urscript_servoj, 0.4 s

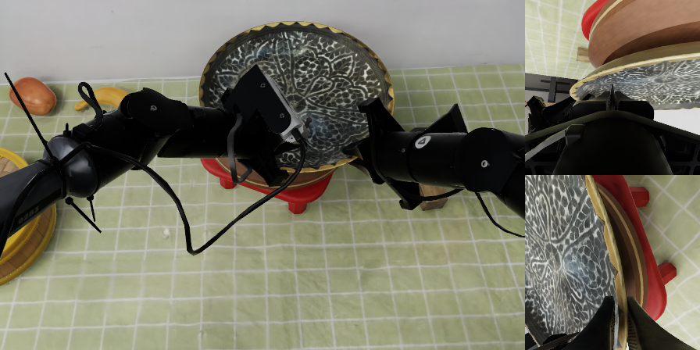R joints 18 80 -50 28 26 55, 340 -134 179, 55 43 -72, -58 -42 -69, 7. L joints -31 101 -72 -66 31 82, 354 -51 199, 33 -76 -57, 92 40 -1, 5. Camera -11 -2 709, 52 -1 -86, -3 -100 -1
servoj([0.3147, 1.3944, -0.8750, 0.4936, 0.4598, 0.9622]) # right
rq_move(237) # right
servoj([-0.5347, 1.7552, -1.2528, -1.1555, 0.5394, 1.4320]) # left
rq_move(243) # left

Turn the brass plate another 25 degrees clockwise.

servoj([0.3704, 1.3616, -0.8495, 0.3647, 0.4356, 1.1204]) # right
rq_move(154) # right
rq_move(255) # left
